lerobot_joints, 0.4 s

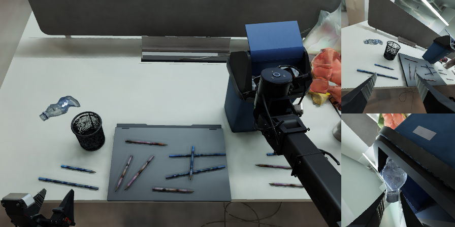R joints 11 100 83 3 34 146, 540 -274 297, 90 -36 -23, 13 74 -66, 24. L joints 1 3 1 -8 14 -20, 236 273 129, 96 -20 -18, -11 -91 40, 88. Camera -4 -2 856, 57 0 -82, 5 -100 3
{"right_j1.pos": 11.4, "right_j2.pos": 100.3, "right_j3.pos": 83.2, "right_j4.pos": 2.7, "right_j5.pos": 34.0, "right_j6.pos": 146.5, "right_grip.pos": 27, "left_j1.pos": 0.9, "left_j2.pos": 2.9, "left_j3.pos": 1.1, "left_j4.pos": -8.2, "left_j5.pos": 13.9, "left_j6.pos": -20.3, "left_grip.pos": 100}

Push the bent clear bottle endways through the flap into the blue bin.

{"right_j1.pos": 11.4, "right_j2.pos": 100.3, "right_j3.pos": 83.2, "right_j4.pos": 2.8, "right_j5.pos": 33.9, "right_j6.pos": 146.5, "right_grip.pos": 52, "left_j1.pos": 5.1, "left_j2.pos": 42.3, "left_j3.pos": 9.8, "left_j4.pos": 13.0, "left_j5.pos": 15.0, "left_j6.pos": -35.1, "left_grip.pos": 89}
